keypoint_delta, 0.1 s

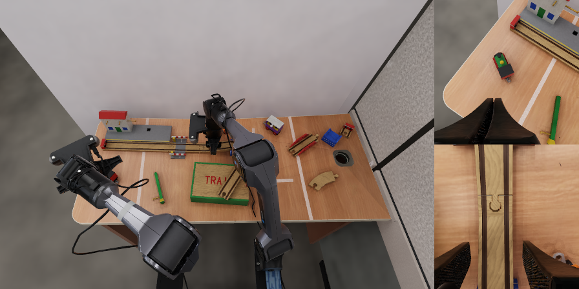R -13 871 517, -5 100 1, 2 -1 100, 52. L -348 702 312, -26 88 39, 83 0 56, 1. Camera 921, 0 86 50, 100 0 0

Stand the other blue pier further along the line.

R536482497485500502511498509 L500500500504500503496500498
